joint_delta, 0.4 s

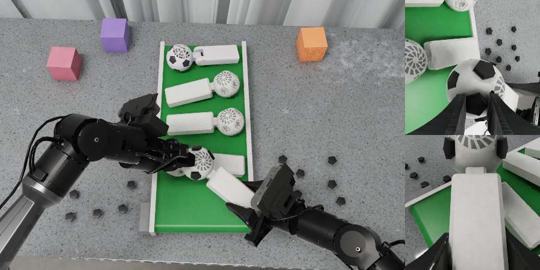R joints 32 59 -37 59 26 -61, 209 -59 128, 43 74 -51, 84 -54 -6, 44. L joints -30 85 -82 -34 64 -21, 257 48 190, 17 -66 -74, -12 -76 64, 22. Camera -1 0 850, 42 2 -91, 3 -100 -1

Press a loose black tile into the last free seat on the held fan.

R497500500511506483456 L507478512498497499506
